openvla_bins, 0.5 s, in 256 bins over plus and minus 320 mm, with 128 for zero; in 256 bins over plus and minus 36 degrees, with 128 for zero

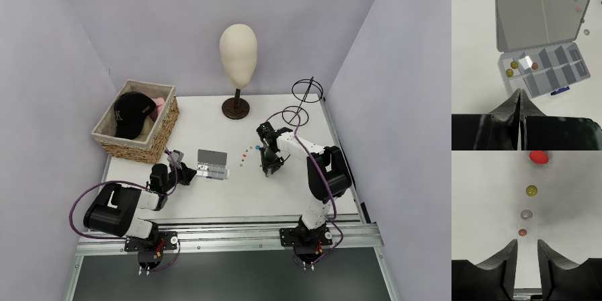R 194 94 1014, 3 44 90, 100 -7 1, 24. L -141 94 1006, 59 -46 66, 79 20 -57, 0. Camera 945, 0 -53 -85

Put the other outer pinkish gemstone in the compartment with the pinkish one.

128 132 135 128 128 129 62 128 128 128 128 128 128 0
